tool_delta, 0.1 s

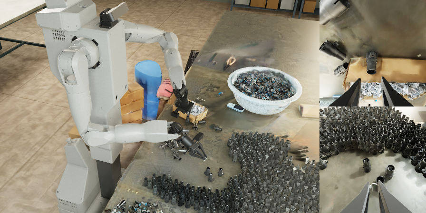R 233 1220 1314, 72 43 -55, -60 0 -80, 14. L 168 1232 1728, 23 94 26, -76 1 65, 31. Camera 1310, 0 56 83, 100 0 0

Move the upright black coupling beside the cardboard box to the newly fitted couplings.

R499501501500500500496 L502501501499501501501
